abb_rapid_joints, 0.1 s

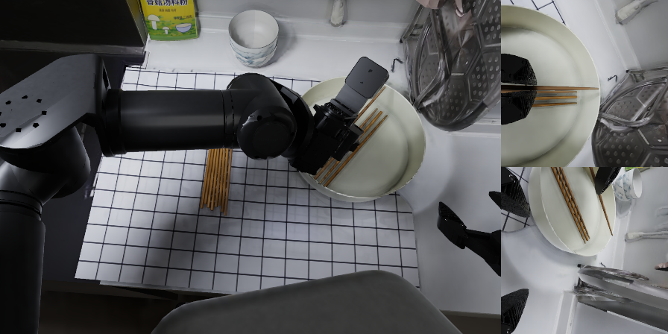R joints 18 -8 -29 -154 18 70 60, 379 -343 128, 79 21 -57, 27 -96 2, 92. L joints 91 164 81 -93 118 26 47, 515 -144 118, 54 -41 -74, -61 -79 0, 6. Camera 147 28 771, 37 3 -93, 8 -100 0
T_ROB_R: MoveAbsJ [18.0,-8.0,-28.8,-153.6,18.1,70.1,60.5], vmax, fine, tool0;
T_ROB_R: g_MoveTo 92.4;
T_ROB_L: MoveAbsJ [90.6,164.1,81.2,-93.0,117.9,25.9,46.9], vmax, fine, tool0;
T_ROB_L: g_MoveTo 6.2;

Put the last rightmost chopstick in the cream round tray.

T_ROB_L: MoveAbsJ [92.8,164.5,79.7,-91.7,115.4,24.3,45.3], vmax, fine, tool0;
T_ROB_L: g_MoveTo 0.3;
